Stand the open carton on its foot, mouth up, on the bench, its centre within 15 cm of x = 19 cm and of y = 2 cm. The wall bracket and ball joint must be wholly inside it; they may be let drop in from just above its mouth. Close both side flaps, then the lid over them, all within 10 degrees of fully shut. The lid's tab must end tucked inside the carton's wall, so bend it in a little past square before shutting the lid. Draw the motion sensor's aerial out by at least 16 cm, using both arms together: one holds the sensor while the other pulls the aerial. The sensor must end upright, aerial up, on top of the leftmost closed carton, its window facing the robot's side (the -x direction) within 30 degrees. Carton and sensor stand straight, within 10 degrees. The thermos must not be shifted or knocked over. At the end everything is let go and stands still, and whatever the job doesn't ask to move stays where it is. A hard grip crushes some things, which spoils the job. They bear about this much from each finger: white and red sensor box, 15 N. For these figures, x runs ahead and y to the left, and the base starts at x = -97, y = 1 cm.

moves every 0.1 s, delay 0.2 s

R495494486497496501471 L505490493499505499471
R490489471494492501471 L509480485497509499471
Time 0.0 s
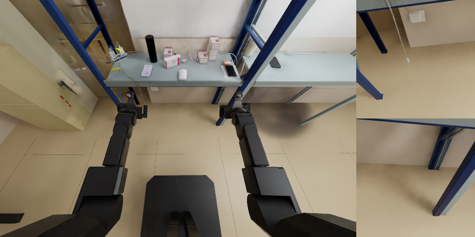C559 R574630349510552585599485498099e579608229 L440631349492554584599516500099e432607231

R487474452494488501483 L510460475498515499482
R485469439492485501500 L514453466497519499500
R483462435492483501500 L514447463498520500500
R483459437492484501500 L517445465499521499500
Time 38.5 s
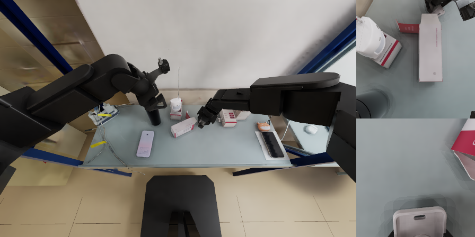C559 R535650332478597493417485554028e586546305 L484582322547585524545500411073e391553278

R501459493493510512500 L507513498497500505500e507495512
R499469483486516520500 L513526495495500510500e517497521
R502479477485519521500 L524544490492501517500
R503489469484521521500 L533557489488501521500
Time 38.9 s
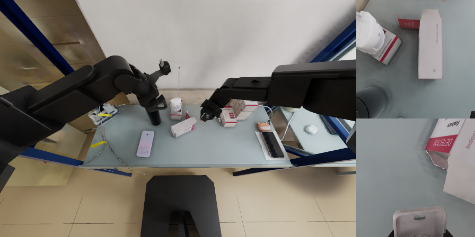C559 R534633331463592489427478564028e597540302 L485586320540589521546500411073e395554282

R500496463482519521500 L538563487486501522500
R500497465482519521500 L535562491488500522500e566509539
R499494472483520521500e529523466 L526558501491499517500e555500531
R501494471483520521500 L517553511494500514500
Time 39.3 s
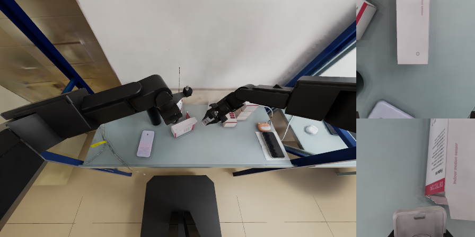C559 R534629320434573484455478587028e610545291 L497608314512599505546499411073e412558293

R500495470483520522500 L506541519497498508500
R502495469483519521500 L502533518498498504500
R501495476486516517500 L500519511498498502500e512489510
R502497480489512512500 L502511503e510484512
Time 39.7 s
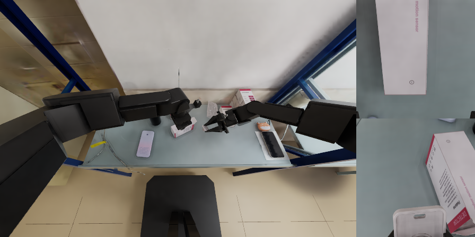C559 R532626309411546492486491599028e618552280 L501623319501600502545501411073e425557301

R501496490494507507500 L502501505502502502500
R502498496498502503500 L505499505
R502498501 L505502500
R503499501 L505502500
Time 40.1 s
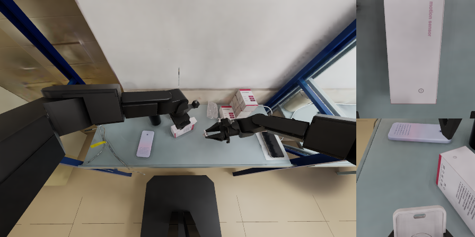C559 R532626304406535496496500600028e621556274 L500625320500600499546499411073e427554303

R503499501 L504502500
R503499501 L502502500
R503500501
R502500500
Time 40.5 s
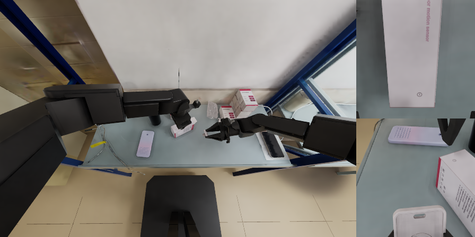C559 R532626304406535497496499600028e621556273 L501625320500600500546500411073e427554303

hold
hold
hold
hold
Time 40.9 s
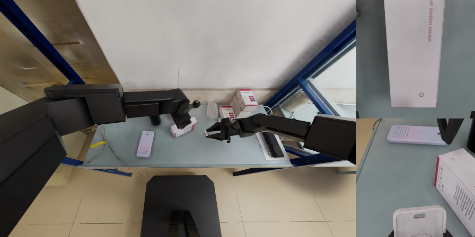C559 R533626305406535497497499600028e622556273 L501625320500600500546500411073e428555303

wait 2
L505508502
L509515504
L513526505
L513534505499501502500e527507504
L506537502e523507503
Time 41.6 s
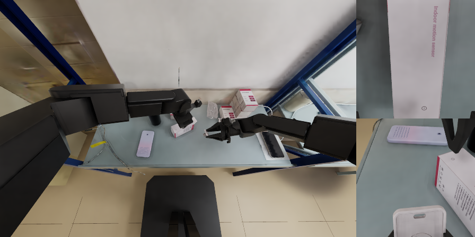C559 R533626304406535497497500600028e622556273 L505629323502600501545500411073e432556304

L499533500
L495526500
L495524496
L498516496499500500495
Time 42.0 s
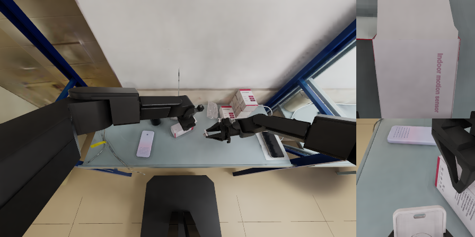C559 R533626304406535497497500600028e622556273 L507640324500600501545501411073e439558304

L499510497499500500495
L498507498499500501494
L499507497499500501494
L500506495499500500494
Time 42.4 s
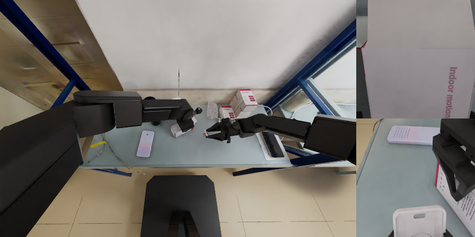C559 R533626304406535497497500600028e622556273 L506644325500600501545501411068e440560303

L500505495499500500494
L499504496499500500494
L499504496499500500494
L499504496499500500494
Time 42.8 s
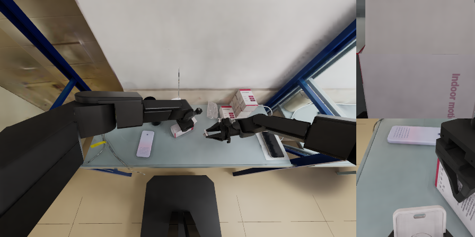C559 R533625304406535497497500600028e622556273 L507645324500600501546501411058e440561303

L499503496499500500494
L499503497500500500494
L499501498500500500494
L499501498500501501495
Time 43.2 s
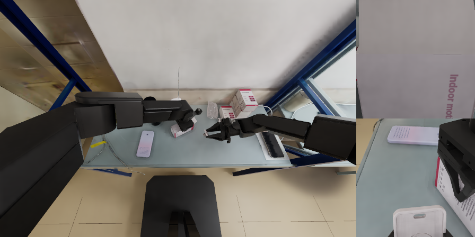C559 R533625304406535497497500600028e622556273 L507646324500600500546500411049e440561303

hold
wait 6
L499490500
L499479500
L502463502
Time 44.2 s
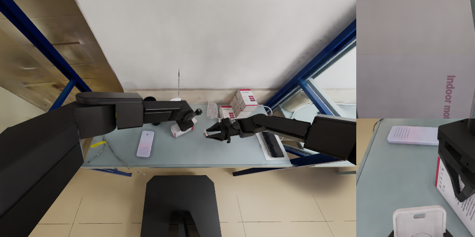C559 R533625304406535497497500600028e622556273 L506646323498600500545501411047e440561303

L501450509502499497500
L500451511504500489500
L501458506506503481500
L496467496506505474500
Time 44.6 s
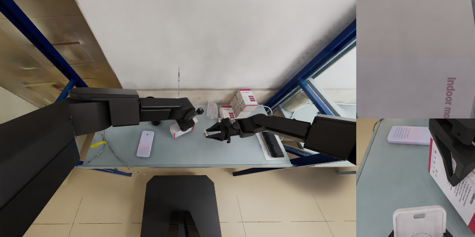C559 R533625304406535497497500600028e622556273 L507634321502600501543500410047e434557303

L495470491507506469500
L494476487507506468500
L493485482506506469500
R498496501 L494488484506506469500
